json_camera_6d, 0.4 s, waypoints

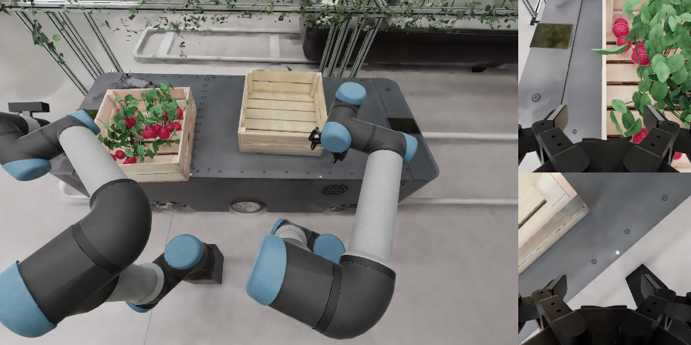R 246 -69 844, -2 51 86, 74 59 -33, 85. L -673 -135 785, -5 -7 100, 100 -5 5, 85. Camera 832, 2 -51 -86
{"right": {"position": [0.246, -0.069, 0.844], "rotation": [0.677, -0.627, 0.385, 0.735, 0.590, -0.333], "gripper": 0.085}, "left": {"position": [-0.673, -0.135, 0.785], "rotation": [-0.045, -0.996, -0.077, 0.997, -0.049, 0.051], "gripper": 0.085}}

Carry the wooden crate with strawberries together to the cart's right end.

{"right": {"position": [0.131, -0.223, 0.861], "rotation": [0.394, -0.869, 0.300, 0.914, 0.337, -0.224], "gripper": 0.085}, "left": {"position": [-0.673, -0.135, 0.785], "rotation": [-0.043, -0.996, -0.077, 0.998, -0.047, 0.052], "gripper": 0.085}}
